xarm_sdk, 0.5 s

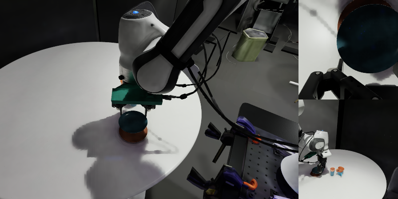R 552 42 35, 0 -1 -100, 88 48 -1, 82. Camera 338 429 519, 28 -68 -68, -88 -46 10
arm.set_servo_cartesian([551.7, 42.2, 34.8, -179.5, 0.5, 118.9])
arm.set_gripper_position(792)

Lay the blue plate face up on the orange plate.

arm.set_servo_cartesian([546.7, 51.7, 15.4, -179.8, -0.1, 121.4])
arm.set_gripper_position(793)
